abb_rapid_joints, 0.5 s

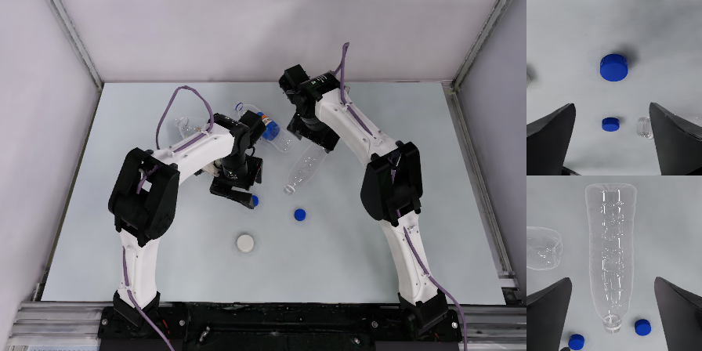R joints 30 134 128 -73 24 60, 440 -99 117, 37 -26 -89, -54 -84 2, 81. L joints -32 117 90 -63 0 -107, 318 69 60, 1 0 -100, 96 -26 1, 68. Camera -175 16 959, 52 2 -86, 1 -100 -2
T_ROB_R: MoveAbsJ [30.0,133.7,128.3,-72.8,24.0,60.0], vmax, fine, tool0;
T_ROB_R: g_MoveTo 80.9;
T_ROB_L: MoveAbsJ [-31.6,117.4,90.0,-62.9,-0.3,-106.6], vmax, fine, tool0;
T_ROB_L: g_MoveTo 68.2;

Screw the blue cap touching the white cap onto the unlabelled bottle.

T_ROB_R: g_MoveTo 80.1;
T_ROB_L: MoveAbsJ [-31.8,121.6,87.0,-57.5,-0.3,-107.1], vmax, fine, tool0;
